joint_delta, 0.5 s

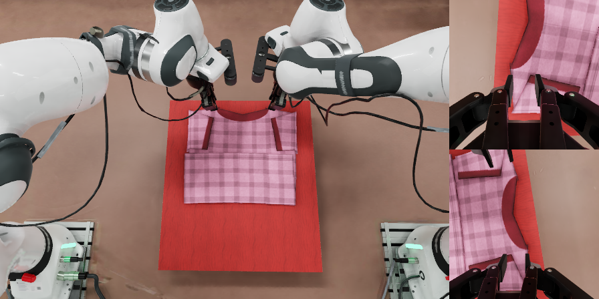R joints 54 15 -10 -121 23 137 -52, 395 -97 146, -12 20 -97, 97 -17 -16, 31. L joints -64 20 21 -116 -28 133 57, 396 73 143, -14 -19 -97, -98 -11 16, 31. Camera -48 24 1033, 32 2 -95, 0 -100 -2

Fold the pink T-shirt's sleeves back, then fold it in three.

R534465490409450643546500 L451462516408544649446501
